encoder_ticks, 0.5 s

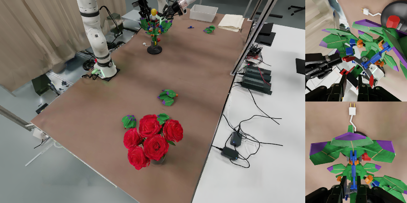R joints 56 6 34 -114 -30 107 -60, 110 9 281, 42 -12 -90, 29 96 1, 23. L joints -13 5 -29 -122 -57 101 -101, 234 45 312, -68 -54 -50, 71 -31 -63, 24. Camera 859 -1159 866, -32 51 -80, 86 50 -3
2688,2119,2432,757,1710,3270,1365,23,1903,2105,1718,656,1398,3197,901,24

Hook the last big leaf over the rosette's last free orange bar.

2692,2123,2431,764,1710,3261,1365,23,1903,2105,1718,656,1398,3197,901,24
